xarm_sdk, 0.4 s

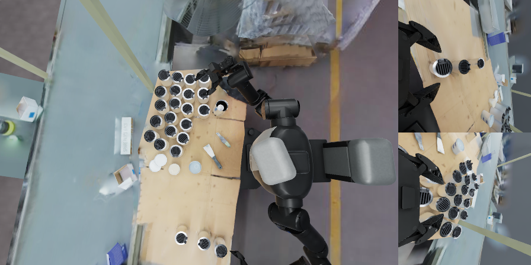R 368 -445 290, 74 31 -60, 39 -92 0, 92. L 219 598 162, 64 -31 -70, -44 -90 0, 92. Camera 370 -29 1425, 0 -12 -99, -100 2 0
right.set_servo_cartesian([368.3, -445.0, 289.6, -179.6, -53.2, 22.4])
right.set_gripper_position(850)
left.set_servo_cartesian([219.4, 597.6, 162.2, -179.8, -45.3, -26.5])
left.set_gripper_position(845)

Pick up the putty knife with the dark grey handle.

right.set_servo_cartesian([376.5, -431.5, 287.7, -180.1, -53.1, 25.3])
left.set_servo_cartesian([217.6, 597.6, 160.3, -180.2, -45.2, -26.0])
left.set_gripper_position(850)
